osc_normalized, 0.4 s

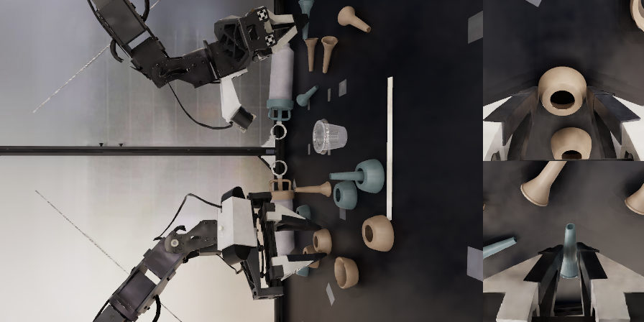R 154 -187 49, -4 -37 -93, 98 -18 3, 9. L 168 138 17, 0 0 -100, -50 86 0, 36. Camera -311 7 198, 99 2 -14, -14 0 -99

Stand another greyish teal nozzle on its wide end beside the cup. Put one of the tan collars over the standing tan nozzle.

[-0.090, 0.084, 0.059, 0.412, -0.142, 0.079, 1.00, 0.000, 0.000, 0.000, 0.000, 0.000, 0.000, 0.09]
